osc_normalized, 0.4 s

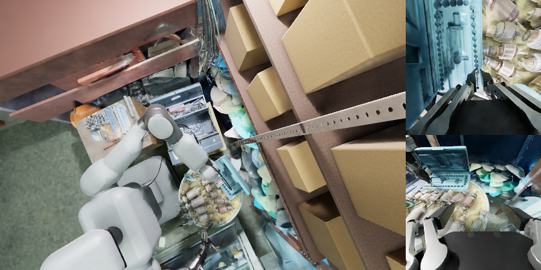R 300 -323 133, 79 22 -58, 25 -97 -3, 100. L 419 -42 67, 6 -23 -97, -98 -21 0, 11. Camera 427 138 1230, 3 7 -100, 90 -44 0

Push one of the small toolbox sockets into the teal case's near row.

[0.000, 0.000, 0.000, 0.000, 0.000, 0.000, -1.00, 0.004, -0.020, -0.066, -0.004, 0.006, 0.001, 1.00]
